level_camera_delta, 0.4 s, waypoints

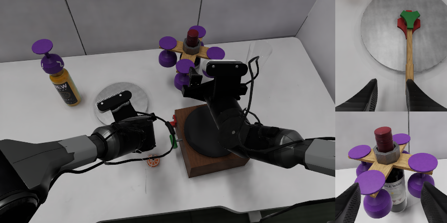R 92 475 392, -18 31 93, 98 15 14, 62. L -117 618 321, -27 83 49, 87 -1 50, 29. Camera 694, 0 86 51, 100 0 0

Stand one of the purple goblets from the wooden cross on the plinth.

R454527501508520484499 L456471486500492501504
